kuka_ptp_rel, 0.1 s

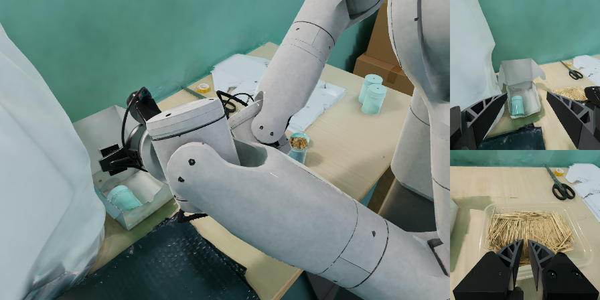R joints -22 -109 -39 -67 143 -31 -77, 376 108 33, 60 -23 -76, -23 -97 11, 9. L joints 115 -83 -126 -133 9 48 -56, 365 313 222, 80 -21 -57, -26 -97 0, 80. Camera -36 539 616, 49 -54 -68, -74 -68 0

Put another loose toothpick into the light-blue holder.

R: PTP_REL {A1 -0.02, A2 -0.01, A3 -0.03, A4 -0.08, A5 -0.05, A6 -0.12, A7 -0.06}
R: GRIP(0.0)
